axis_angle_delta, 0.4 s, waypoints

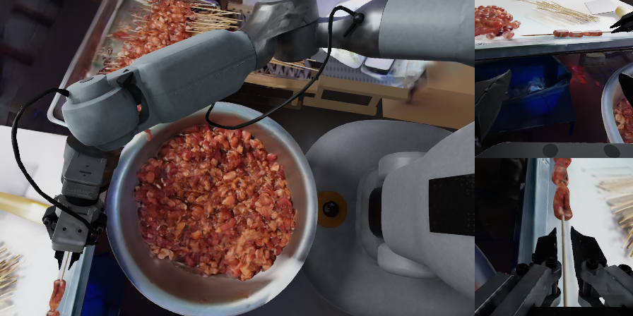R 638 158 518, 30 81 -51, 90 -7 42, 12. L 420 351 568, 94 -22 -25, -22 -98 0, 92. Camera 350 40 1076, 2 -18 -98, -99 -10 0

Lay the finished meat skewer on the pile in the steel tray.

right position: 0.5 -0.2 -0.9; rotation: -0.93 -0.29 -0.20 0.4; gripper: 1.1
